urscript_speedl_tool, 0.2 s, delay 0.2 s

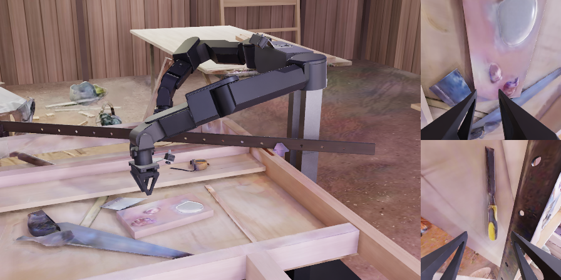R -200 694 1987, -5 87 -49, -10 -50 -86, 76. L -204 696 1443, 6 99 -11, 50 -12 -86, 38. Camera 785, 0 34 94, 100 0 0

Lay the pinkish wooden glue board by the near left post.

speedl(in_tool([0.001, -0.001, -0.001, 0.01, 0.01, 0.02]), a=5) # right
rq_move(65) # right
speedl(in_tool([-0.002, 0.004, -0.001, -0.02, -0.01, -0.02]), a=5) # left
rq_move(144) # left
